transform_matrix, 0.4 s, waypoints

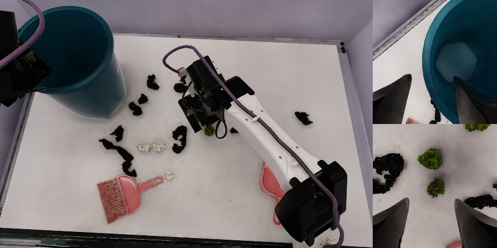R 406 -48 82, 27 17 -95, 56 -83 1, 64. L 405 369 299, 54 55 -63, 75 -65 8, 60. Camera 147 2 763, 34 1 -94, 4 -100 1
right matrix: 0.784 0.558 0.273 0.406 0.530 -0.830 0.174 -0.048 0.323 0.009 -0.946 0.082; gripper: 0.064
left matrix: 0.367 0.755 0.544 0.405 0.518 -0.651 0.554 0.369 0.773 0.078 -0.630 0.299; gripper: 0.060

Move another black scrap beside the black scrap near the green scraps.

right matrix: 0.784 0.563 0.262 0.404 0.537 -0.827 0.170 -0.049 0.312 0.007 -0.950 0.076; gripper: 0.065
left matrix: 0.372 0.756 0.539 0.406 0.521 -0.651 0.552 0.368 0.768 0.076 -0.636 0.298
